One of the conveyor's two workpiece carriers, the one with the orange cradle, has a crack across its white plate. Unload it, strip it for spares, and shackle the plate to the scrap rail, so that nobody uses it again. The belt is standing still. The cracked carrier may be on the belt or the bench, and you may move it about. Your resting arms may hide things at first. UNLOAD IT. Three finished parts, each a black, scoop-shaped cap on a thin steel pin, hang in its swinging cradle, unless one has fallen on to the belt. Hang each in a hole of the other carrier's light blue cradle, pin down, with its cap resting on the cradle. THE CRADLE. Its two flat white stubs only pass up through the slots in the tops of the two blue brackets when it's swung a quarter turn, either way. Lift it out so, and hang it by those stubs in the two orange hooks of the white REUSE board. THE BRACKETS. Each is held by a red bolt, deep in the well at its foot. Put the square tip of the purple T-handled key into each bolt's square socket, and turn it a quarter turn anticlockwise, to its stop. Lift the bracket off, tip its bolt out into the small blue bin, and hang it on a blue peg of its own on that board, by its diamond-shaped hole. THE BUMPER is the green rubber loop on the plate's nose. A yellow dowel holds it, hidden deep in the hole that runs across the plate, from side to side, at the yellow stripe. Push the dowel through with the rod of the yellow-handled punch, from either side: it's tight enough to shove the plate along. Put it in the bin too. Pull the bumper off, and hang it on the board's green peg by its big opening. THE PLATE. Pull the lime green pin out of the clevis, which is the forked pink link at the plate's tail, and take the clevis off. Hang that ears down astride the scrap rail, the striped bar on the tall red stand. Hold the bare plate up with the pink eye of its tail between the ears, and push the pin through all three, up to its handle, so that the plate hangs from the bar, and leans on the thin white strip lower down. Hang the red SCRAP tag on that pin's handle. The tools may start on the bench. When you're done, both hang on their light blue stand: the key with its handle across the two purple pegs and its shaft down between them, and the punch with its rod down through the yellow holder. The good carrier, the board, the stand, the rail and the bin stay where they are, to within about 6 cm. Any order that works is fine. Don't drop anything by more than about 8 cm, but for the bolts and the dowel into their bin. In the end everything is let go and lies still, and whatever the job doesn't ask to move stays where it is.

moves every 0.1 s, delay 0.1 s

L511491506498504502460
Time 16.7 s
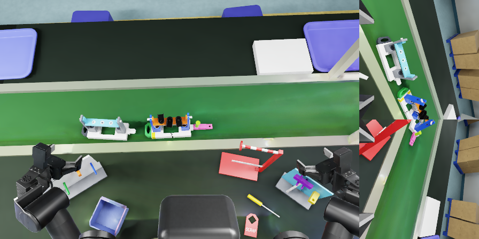C568 R614749321467558575592501539107e596739209 L398748325528558576593504463107e427745222

L522481511495509505460
L531471517495513507460
L534468519494514508477
L536467520494514508490e447470534
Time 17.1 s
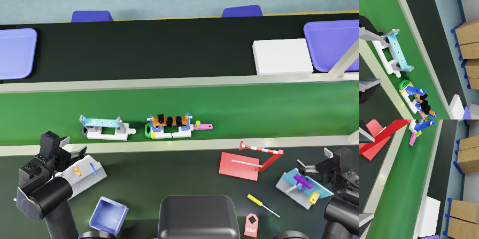C568 R614749321467558575592501539107e596739209 L407741329534566567587506451063e416741228

L535467521494514509500e448462540
L534467520494515509500
L534466520494515509500
L525472517496511507500
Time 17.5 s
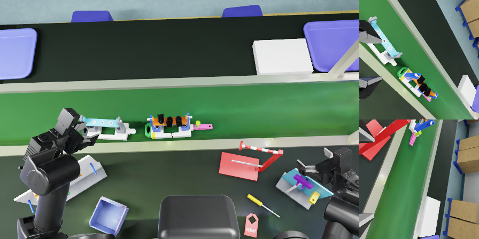C568 R614749321467558575592501539107e596739209 L424728338539577550572507431057e397725245

L518477513498508506500
L517482511497506504500e486468526
L517482511497506504500e488466526
L512481510499506505500
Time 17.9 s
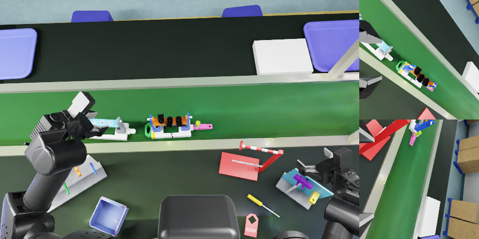C568 R614749321467558575592501539107e596739209 L431722342540581542565508424057e391713257

L512483509499506504500
L513485509498505503500
L513484509498505503500
L508489506499503502500e498481512
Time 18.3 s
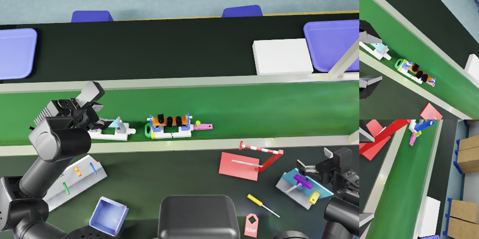C568 R614749321467558575592501539107e596739209 L438715345539585535557508418057e389704266

L501494503e497489503
L497497501
hold
hold
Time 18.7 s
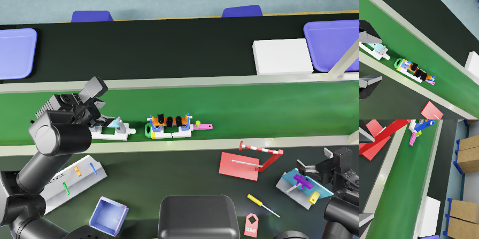C568 R614749321467558575592501539107e596739209 L438714346538585535556508418057e389700268

L502503502499501500500e501501502
L507511507497503500500e506503507
L516523513495505499500e511506513
L525534518492508499500e518508519
L533543520491510501500e524509525
